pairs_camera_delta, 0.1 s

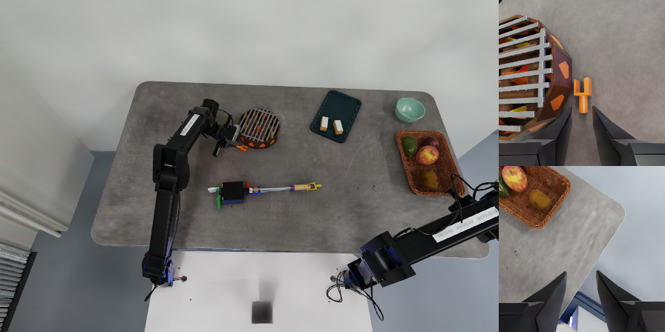R 573 144 738, 34 24 91, 54 74 -40, 33. L -58 -92 1125, 56 33 76, -37 92 -12, 20. Camera 979, 2 -49 -87

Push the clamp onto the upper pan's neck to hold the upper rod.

R: position x=+0 y=+0 z=+0 grip=+1 | L: position x=+2 y=+3 z=+10 rotation rx=-0.7 ry=-0.6 rz=-0.4 grip=+1
